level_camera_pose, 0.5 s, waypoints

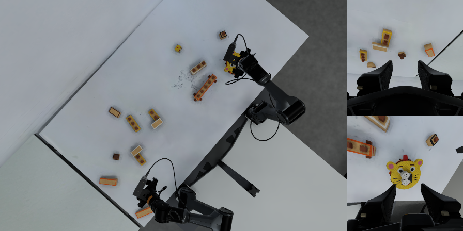R 330 1203 312, 14 96 25, 36 -29 89, 62. L -156 1173 -285, -48 83 28, -50 0 -86, 50. Camera 1340, 0 100 4, 100 0 0
R582801328514596525536471589062 L461793179452583528450500414050

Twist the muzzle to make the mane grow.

R582800329506598516586486549063 L461793179452583528449500414050
